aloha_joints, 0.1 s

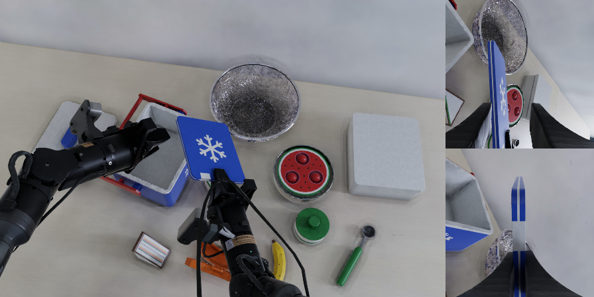R joints 71 110 -52 48 -56 -85, 342 60 190, 90 40 -13, 32 -44 84, 8. L joints 1 74 -53 -62 37 5, 358 172 275, 66 -53 -54, 23 -54 81, 32. Camera 8 -3 963, 45 7 -89, 16 -99 0
[0.023, 1.295, -0.925, -1.080, 0.652, 0.083, 0.32, 1.242, 1.919, -0.904, 0.834, -0.983, -1.481, 0.08]

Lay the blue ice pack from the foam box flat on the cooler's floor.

[0.023, 1.295, -0.925, -1.080, 0.652, 0.083, 0.32, 1.269, 1.926, -0.954, 0.849, -1.074, -1.482, 0.00]
